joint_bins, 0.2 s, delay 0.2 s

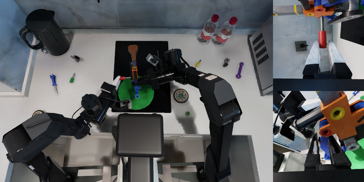R joints 22 114 -82 7 72 -8, 354 -24 214, -19 97 -12, 72 5 -70, 13. L joints -48 97 -34 -68 22 96, 367 53 233, 88 -43 -20, -20 4 -98, 12. Camera 74 -20 929, 32 0 -95, -4 -100 -1

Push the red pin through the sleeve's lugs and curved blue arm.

128 128 128 128 128 128 0 126 129 125 130 130 128 0
